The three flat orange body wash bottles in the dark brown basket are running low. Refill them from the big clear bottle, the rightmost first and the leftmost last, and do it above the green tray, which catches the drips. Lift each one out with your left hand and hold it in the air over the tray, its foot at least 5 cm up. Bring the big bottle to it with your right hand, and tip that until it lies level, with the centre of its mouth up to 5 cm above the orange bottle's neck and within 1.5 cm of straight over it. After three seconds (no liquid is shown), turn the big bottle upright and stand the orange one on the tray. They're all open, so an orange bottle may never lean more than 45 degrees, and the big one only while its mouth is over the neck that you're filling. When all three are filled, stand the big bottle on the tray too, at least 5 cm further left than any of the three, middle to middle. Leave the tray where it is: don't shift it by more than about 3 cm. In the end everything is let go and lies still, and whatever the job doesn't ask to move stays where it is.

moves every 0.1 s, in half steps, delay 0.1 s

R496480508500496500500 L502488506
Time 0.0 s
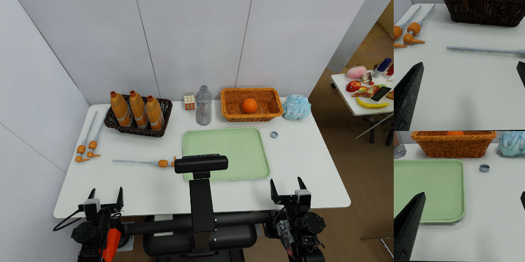C556 R576682321496505600600500504094 L411686314492511599600500508095

R491464518498494500500 L503478512498504500500
R482436541494488500500 L503462526496506500494
R475420561492484500500 L510450539496510500494
R461422584490480499500 L515446559494510500494
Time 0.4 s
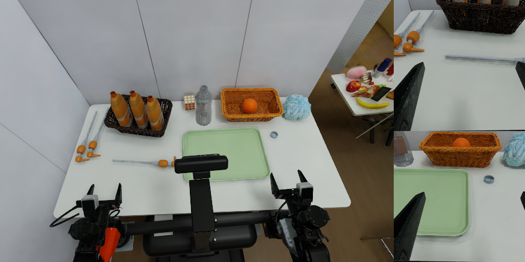C556 R573672326490504599599500510094 L412680317495510599600500505091

R454430598490480497500 L514446571492508500500
R446452607490482497500 L517456583488508499495
R442464613490484497500 L523464589490510499500
R429486614488482497500 L539480594490514499495
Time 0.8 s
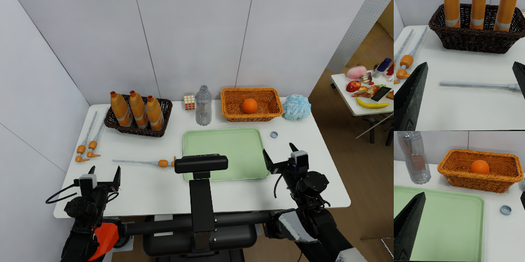C556 R562656347475508596597500525094 L416666332503510599600500497084

R427496616490484497500 L533490596490510501500
R420516612492484498500 L543502597490512501495
R416528607492484498500 L543508597490508501500
R410546599490484495500 L551522595490510501495
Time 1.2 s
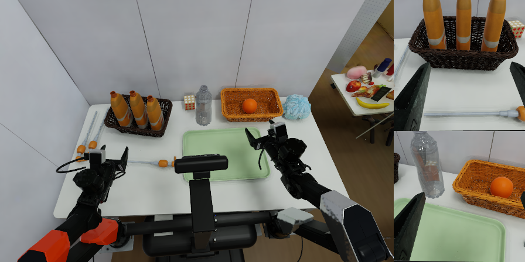C556 R547656368464511593593500536094 L422663350508512599600500492079

R409552593492484496500 L551528593492510502500
R407566583492486498500 L553542587492508502495
R408574577494486498500 L557548583492508502500
R408584563492486496500 L556552571490508501495
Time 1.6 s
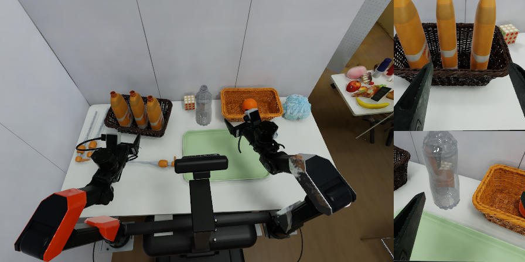C556 R531663382456513589590500545094 L431665364514513598599500486074

R415588555492488496500 L549552561492508502500
R434572538494492498500 L538542542494506502495
R452558525496494498500 L528536530496504502500
R477530513 L517520515
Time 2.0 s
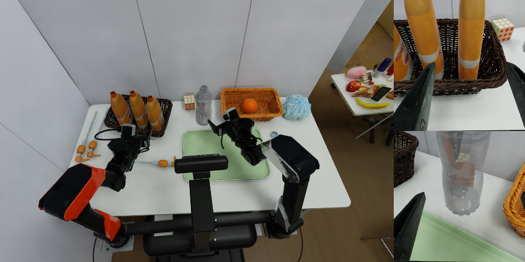C556 R515678392449517584586500552094 L439673375518517597598500481068

R494510506 L508510506
L504504502
hold
hold
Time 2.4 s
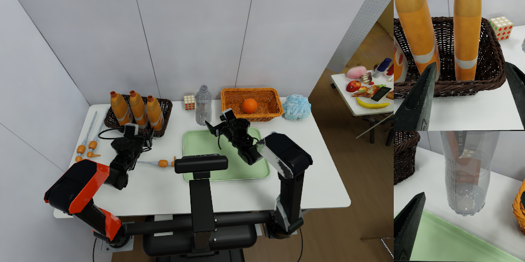C556 R514680393449518584585500552094 L440674376519517597598500481068

hold
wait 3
R489506515 L503506518
R478510531 L508510537
R460522562 L514522571498502502500
